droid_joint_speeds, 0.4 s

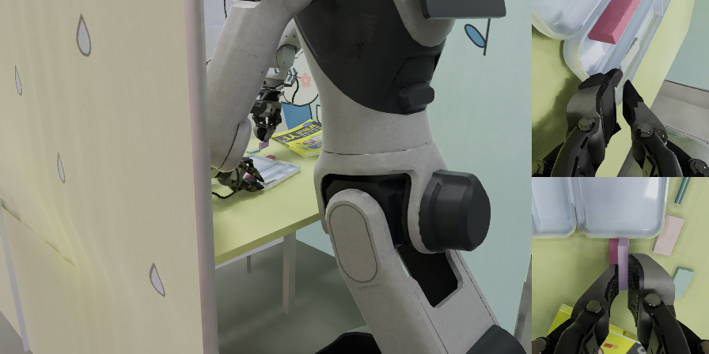R joints 23 -79 -67 -78 -21 -35 3, 430 -130 66, -7 24 -97, 97 26 -1, 7. L joints 78 -64 -58 -82 3 -11 -65, 271 38 23, -9 -87 -49, -11 -48 87, 0. Camera -629 860 484, 68 -64 -35, -69 -73 0

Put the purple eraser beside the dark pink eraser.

[-0.23, -0.03, -0.01, 0.32, -0.10, -0.03, -0.11, 1.00, 0.00, 0.00, 0.00, 0.00, 0.00, 0.00, 0.00, 1.00]
